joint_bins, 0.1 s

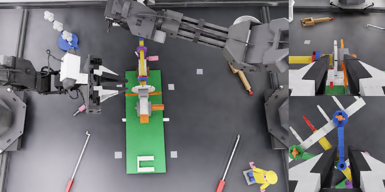R joints -18 44 -45 -28 101 104, 243 -3 162, 38 -30 -88, -58 -82 3, 14. L joints 16 3 59 19 -53 -10, 68 56 151, 2 -98 -17, -100 -3 1, 18. Camera -156 -7 800, 29 1 -96, -1 -100 -1

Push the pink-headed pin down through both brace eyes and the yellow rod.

128 128 128 128 128 128 65 132 119 134 132 136 124 115
